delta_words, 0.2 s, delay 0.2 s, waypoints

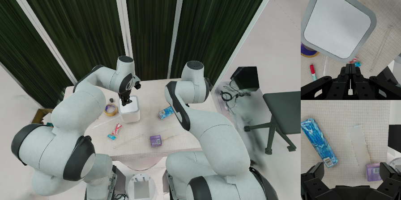R 187 826 476, 0 100 -2, 6 -2 -100, 85. L -159 862 514, -15 98 -15, 65 -2 -76, 1. Camera 1125, 0 85 53, 100 0 0

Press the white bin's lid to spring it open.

L right 11 down 15 away 6 tipnear 1 ccw 4 tipleft 2 close 1
